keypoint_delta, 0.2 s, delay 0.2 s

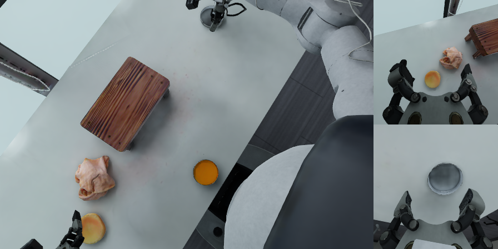R 109 867 567, -15 99 4, 17 -1 98, 120. L -356 691 -178, -56 56 62, 75 1 67, 121. Camera 917, 0 99 15, 100 0 0

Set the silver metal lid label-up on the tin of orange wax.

R500495515474496512502500496
